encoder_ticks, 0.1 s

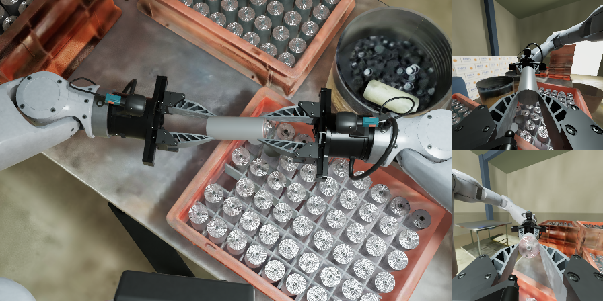R joints -5 -18 -25 -106 79 -28 53, 326 -64 284, 0 100 -2, 100 0 0, 32. L joints 18 -23 12 -107 -71 -23 -45, 327 20 258, 0 -100 -5, -100 0 0, 32. Camera 69 -32 999, 29 3 -96, 11 -99 0
1991,1842,1758,842,2946,1728,2647,32,2255,1786,2187,833,1237,1782,1537,32

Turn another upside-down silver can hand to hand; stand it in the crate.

1991,1842,1758,842,2946,1728,2647,20,2255,1786,2187,833,1237,1782,1537,48
